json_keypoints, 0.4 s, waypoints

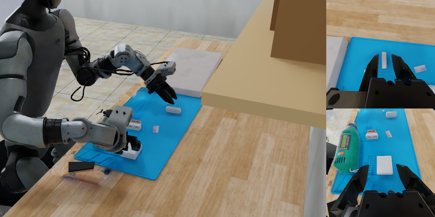R 262 -116 45, 14 74 -66, 98 -21 -3, 63. L 363 136 53, 72 -16 -67, -18 -98 3, 29. Camera 460 -918 648, -10 85 -51, 99 12 0
{"right": {"points": [244.9, -205.0, 123.5, 221.5, -107.2, 45.9, 302.8, -124.9, 43.7]}, "left": {"points": [275.9, 154.2, 133.5, 358.3, 111.3, 53.6, 367.3, 159.7, 52.0]}}

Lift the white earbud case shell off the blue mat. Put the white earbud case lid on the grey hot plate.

{"right": {"points": [247.3, -204.8, 127.8, 225.9, -105.8, 51.3, 306.5, -123.7, 50.2]}, "left": {"points": [275.1, 152.9, 132.8, 357.4, 110.4, 52.4, 366.7, 160.2, 51.6]}}
